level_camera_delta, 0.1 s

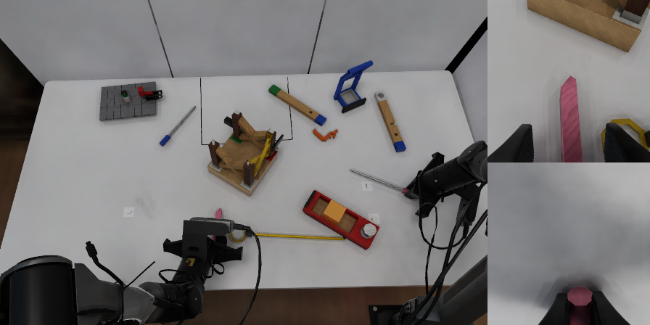R 398 847 313, -20 98 9, -43 0 -90, 12. L -89 792 207, 16 67 73, 99 -9 -13, 42. Camera 861, -2 90 43, 100 2 0

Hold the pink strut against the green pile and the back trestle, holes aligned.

R500500500500500500488 L507515507498499503501
